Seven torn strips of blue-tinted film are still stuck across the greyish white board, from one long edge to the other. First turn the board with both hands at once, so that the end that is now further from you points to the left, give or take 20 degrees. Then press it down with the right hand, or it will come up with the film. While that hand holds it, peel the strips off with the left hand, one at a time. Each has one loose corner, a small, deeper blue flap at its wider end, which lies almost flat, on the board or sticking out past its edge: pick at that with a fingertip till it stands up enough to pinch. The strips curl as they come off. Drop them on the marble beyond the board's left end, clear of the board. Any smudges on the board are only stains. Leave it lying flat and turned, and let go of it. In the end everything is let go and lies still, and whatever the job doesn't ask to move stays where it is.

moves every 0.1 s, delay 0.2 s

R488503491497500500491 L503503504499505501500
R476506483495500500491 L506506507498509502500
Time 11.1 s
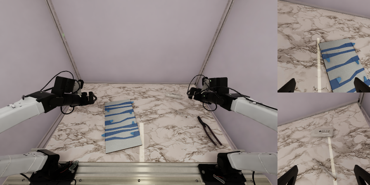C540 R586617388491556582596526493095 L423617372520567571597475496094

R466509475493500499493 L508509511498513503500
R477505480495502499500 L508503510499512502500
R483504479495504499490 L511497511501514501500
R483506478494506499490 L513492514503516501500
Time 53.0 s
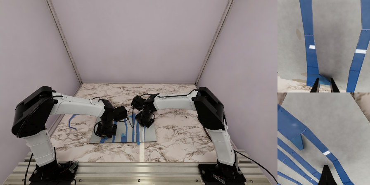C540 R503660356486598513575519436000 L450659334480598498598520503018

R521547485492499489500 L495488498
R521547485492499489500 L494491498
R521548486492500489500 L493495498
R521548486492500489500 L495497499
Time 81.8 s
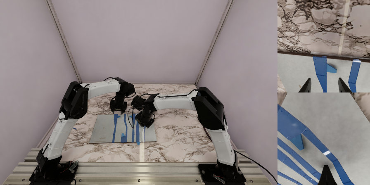C540 R503660356486598513574519436000 L460653375478598498598522503046

R521548485492499489500 L498515495
R521548485492499489500 L497515494
R521548485492499489500 L497518493498500502500
R521548486492499489500 L496520493497500503500
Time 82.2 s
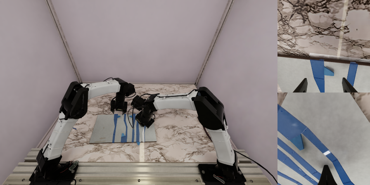C540 R503660356486598513574519436000 L461654376480598500598520503056

R521547486492499489500 L497516494498500502500
R521547486492499489500 L498513494498500502500
R521547485492499489500 L497512493497500503500
R521548485492500489500 L496511493497500503500
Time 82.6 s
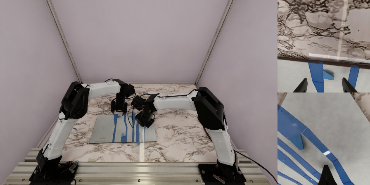C540 R503660356486598513574519436000 L461656376480598500598520503056

R521547485492500489500 L496511493497500503500
R521547486492500489500 L496511493497500503500
R521548486492499489500 L496511493497500503500
R521548486492499489500 L497509494498500502500
R521548486492499489500 L498507497
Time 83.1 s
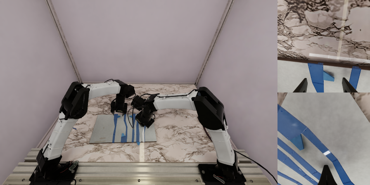C540 R503660356486598513574519436000 L461657375479598500598521503056

R521548486492499489500 L499505498
R521547485492499489500 L500503500
R521547485492499489500 L500503500
R521548485492499489500 L500502500
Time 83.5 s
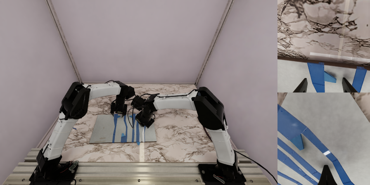C540 R503660356486598513574519436000 L460659374478598499598522503056

R521548486492500489500 L500502500
R521548486492500489500
R521548486492499489500
R521547486492499489500
R521547486492499489500
R521547485492499489500
R521548485492499489500
R521548485492499489500
R521547486492500489500
R521548486492499489500
R521548486492499489500 L500501500499500501485
R521547485492499489500 L500501500499500501485
R521548485492499489500 L499501500499500501473
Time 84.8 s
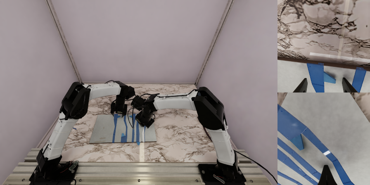C540 R503660356486598513574519436000 L461659374478598499598522503054

R521547485492499489500 L497500500499499501482
R521548486492500489500 L496500500499499501489
R521547486492500489500 L496498500
R521548486492499489500 L497491499
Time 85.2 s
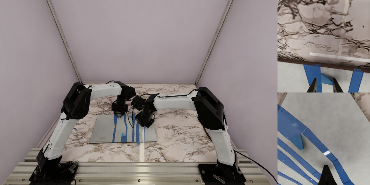C540 R503660356486598513574519436000 L462660374478598499598522503025

R521547486492499489500 L498483498
R521548486492499489500 L498484498500500500493
R521547485492499489500 L498484499500500500493
R521548485492499489500 L497486499500500500495
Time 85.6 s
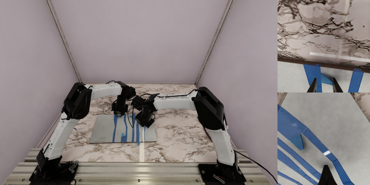C540 R503660356486598513574519436000 L462659374478597498597522503024

R521548485492499489500 L496486498
R521548486492500489500 L497487499
R521547486492500489500 L497488500
R521548486492499489500 L499491501
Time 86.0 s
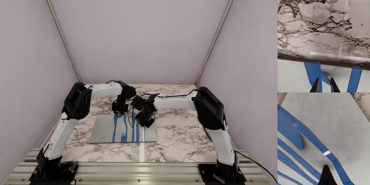C540 R503660356486598513574519436000 L462659374477597497597523502019

R521547486492499489500 L501495503502500498500
R521547486492499489500 L502496505503500497500
R521547485492499489500 L502496505503500497500
R521547485492499489500 L502496505503500497500
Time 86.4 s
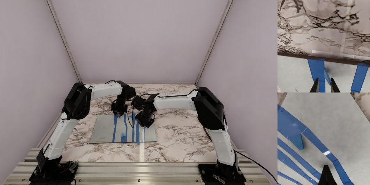C540 R503660356486598513574519436000 L460658373475597495597525502019

R521548485492499489500 L502496505503500497500
R521548486492499489500 L502496505503500497500
R521547486492500489500 L502496505503500497500
R521547486492500489500 L503496505503500497500
R521548485492499489500 L503496504503500497500
R521547485492499489500 L503495503503500498500
R521548486492499489500 L503496501
R521547486492499489500 L502498501
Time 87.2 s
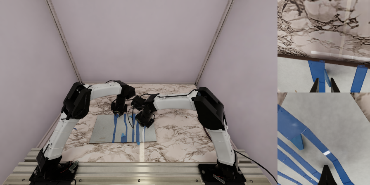C540 R503660356486598513574519436000 L460658374477597497597523503019

R521548486492499489500
R521548485492499489500 L501502499
R521548485492499489500 L500502498
R521548485492499489500 L500502498
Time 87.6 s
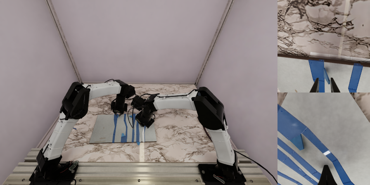C540 R503660356486598513574519436000 L461657374478598499597522503019

R521547486492500489500 L500502499
R521548486492500489500
R521548486492499489500
R521548485492499489500 L500501500499500500482
R521547485492499489500 L500500500499500500482
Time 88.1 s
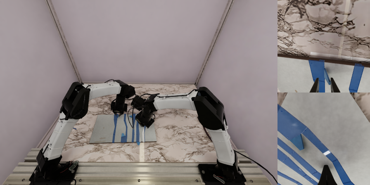C540 R503660356486598513574519436000 L461657374478597498597522503019

R521548485492499489500 L500500500499500500492
R521548486492499489500
R521548486492499489500
R521548486492499489500
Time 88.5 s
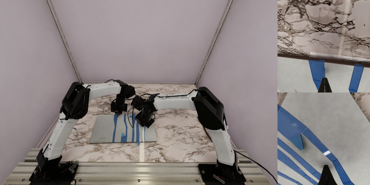C540 R503660356486598513574519436000 L461657374478597498597522503001

R521547485492499489500 L500492500
R521548485492500489500 L499485500500500499500
R521547485492500489500 L498477500
R521547486492499489500 L498471500501501498500
R521548486492499489500 L497467502503501498500
R521547486492499489500 L495465501503501498500
R521547485492499489500 L490458502503501497500
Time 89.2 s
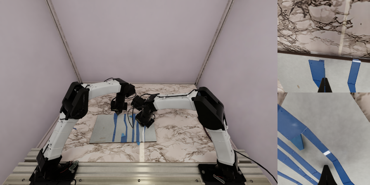C540 R503660356486598513574519436000 L461653374478597498597522503001

R521548485492499489500 L485454503504500496500
R521547486492500489500 L474456509505501500500
R521548486492500489500 L465460514506502503500
R521548486492499489500 L465468516506503506500
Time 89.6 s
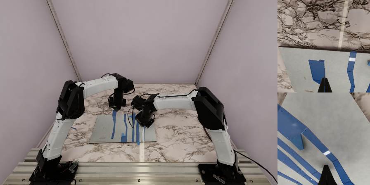C540 R503660356486598513574519436000 L459644375480598500598520504001

R521547486492499489500 L461477519506504510500
R521548486492499489500 L459482522507505512500
R521547485492499489500 L457484525508506514500
R521547485492499489500 L465485521507505511500
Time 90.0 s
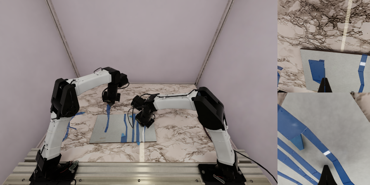C540 R503660356486598513574519436000 L449637379475597504597525505001

R521548485492499489500 L464486522506505512500
R521548486492500489500 L463486523506506513500
R521547486492500489500 L458486527506506515500
R521548486492499489500 L465488523505505513500
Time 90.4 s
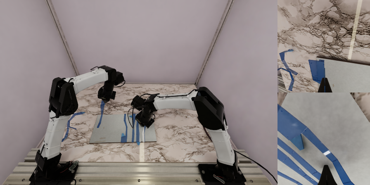C540 R503660356486598513574519436000 L438635385465593509594535503001

R521548485492499489500 L464490524504505513500
R521548485492499489500 L464493525502505514500
R521547485492499489500 L459496529501506516500
R521547486492499489500 L466499525500504514500
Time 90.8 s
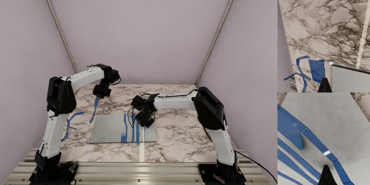C540 R503660356486598513574519436000 L429633390456589513590544502001

R521547486492499489500 L464504524498505516500
R521547486492499489500 L463505524497505516500
R521548485492499489500 L458504527497505518500
R521547486492500489500 L465503523497504515500
